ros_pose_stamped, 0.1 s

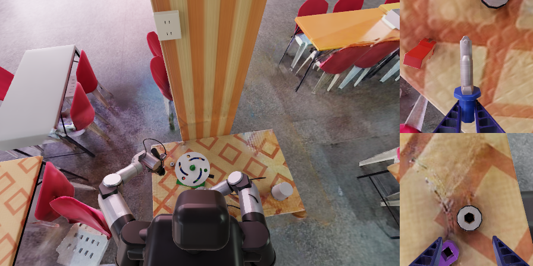R 161 -116 54, -1 -51 -86, -100 2 0, 54. L 399 278 57, 4 -3 -100, -46 -89 1, 16. Camera 37 -32 1314, 48 2 -88, 0 -100 -2
right_pose: {position: {x: 0.1609, y: -0.1165, z: 0.0543}, orientation: {x: 0.675, y: -0.689, z: 0.183, w: 0.188}}
right_gripper: {position: 0.0537}
left_pose: {position: {x: 0.3988, y: 0.2780, z: 0.0572}, orientation: {x: 0.972, y: -0.235, z: 0.022, w: 0.011}}
left_gripper: {position: 0.0156}

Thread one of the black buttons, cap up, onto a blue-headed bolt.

right_pose: {position: {x: 0.1583, y: -0.1253, z: 0.0413}, orientation: {x: 0.688, y: -0.678, z: 0.182, w: 0.185}}
right_gripper: {position: 0.0546}
left_pose: {position: {x: 0.3987, y: 0.2782, z: 0.0571}, orientation: {x: 0.972, y: -0.235, z: 0.022, w: 0.011}}
left_gripper: {position: 0.0000}
